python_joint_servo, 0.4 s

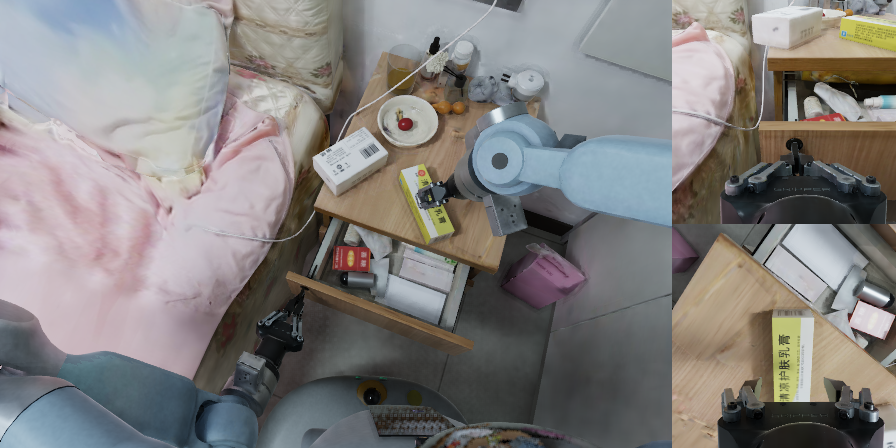R joints -106 -59 73 111 -19 31 -36, 475 -97 84, 27 10 -96, -34 94 0, 69. L joints 160 28 -53 -137 -48 -30 -70, 309 156 -48, 82 -29 -49, -33 -94 0, 7. Camera 122 79 807, 38 1 -93, 3 -100 0
right.servo_j([-1.849, -1.038, 1.273, 1.933, -0.337, 0.533, -0.620])
right.gripper.move(0.069)
left.servo_j([2.800, 0.484, -0.921, -2.390, -0.829, -0.525, -1.219])
left.gripper.move(0.007)

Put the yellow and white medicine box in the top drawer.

right.servo_j([-1.874, -1.049, 1.269, 1.925, -0.355, 0.513, -0.611])
right.gripper.move(0.070)
left.servo_j([2.807, 0.482, -0.919, -2.394, -0.828, -0.530, -1.222])
left.gripper.move(0.000)
